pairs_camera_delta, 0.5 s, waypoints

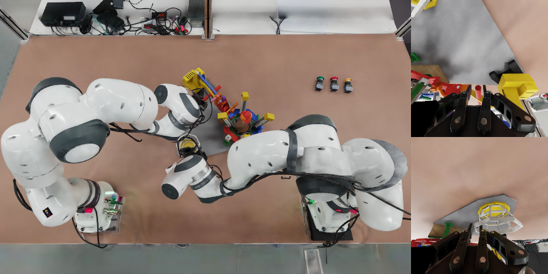R -38 55 1041, 24 -38 89, -94 -31 13, 18. L -15 -182 1069, 41 -7 91, -69 -68 26, 29. Camera 1058, 0 -34 -94

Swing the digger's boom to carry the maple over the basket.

R: position x=+2 y=+1 z=-1 rotation rx=-0.1 ry=+0.1 rz=-0.2 grip=+1 | L: position x=+1 y=-2 z=+5 rotation rx=+0.2 ry=-0.2 rz=-0.3 grip=-1
